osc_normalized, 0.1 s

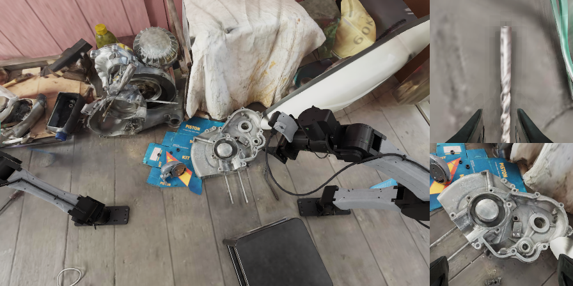R 165 -183 301, 45 57 -69, 86 -50 14, 85. L 196 888 36, -13 16 -98, 85 53 -2, 26. Camera -156 15 936, 44 -3 -90, -4 -100 1

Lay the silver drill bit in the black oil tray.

[0.000, 0.000, 0.000, 0.000, 0.000, 0.000, -0.73, -0.004, 0.005, -0.037, 0.000, 0.000, 0.000, 0.44]
